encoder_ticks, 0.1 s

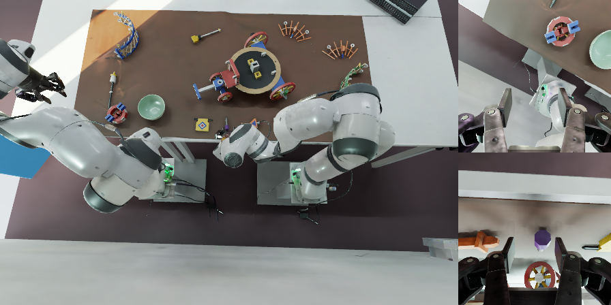R joints 26 1 52 -148 -70 138 -47, 191 24 25, 64 5 -77, -8 100 1, 49. L joints 40 -46 7 -129 4 84 19, 168 650 368, 1 0 -100, 51 -86 1, 55. Camera -219 11 1142, 25 1 -97, 3 -100 0
2342,2058,2635,369,1253,3617,1511,49,2501,1523,2131,576,2089,3007,2264,55

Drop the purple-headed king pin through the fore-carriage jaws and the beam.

2341,2110,2630,398,1230,3592,1526,49,2501,1523,2131,576,2089,3007,2264,55
